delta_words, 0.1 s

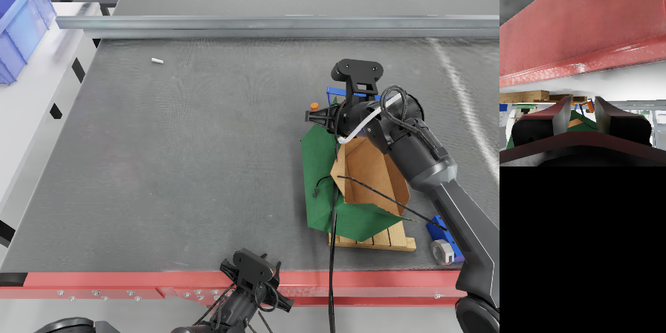R 176 483 449, -6 73 68, -99 -10 3, 3. L 41 710 231, 45 48 75, -86 -1 52, 29. Camera 746, 0 82 57, 100 1 0

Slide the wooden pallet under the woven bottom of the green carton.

R right 59 up 21 near 4 tipaway 3 tipright 1 close 3 L right 38 up 19 away 20 tipnear 4 cw 15 tipleft 6 open 19
